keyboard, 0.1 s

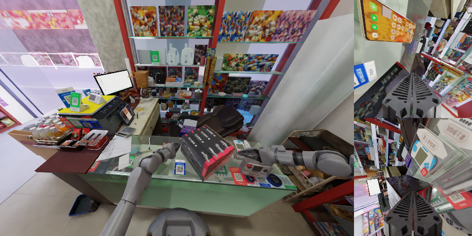R 428 571 403, -56 61 56, 34 78 -52, 0. L 18 632 512, 48 46 75, -20 -77 61, 0. Base. Camera 743, 0 58 81, 100 -1 0

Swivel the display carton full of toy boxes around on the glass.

R> f2 w4 L> d2 f2 s2 q1 l1
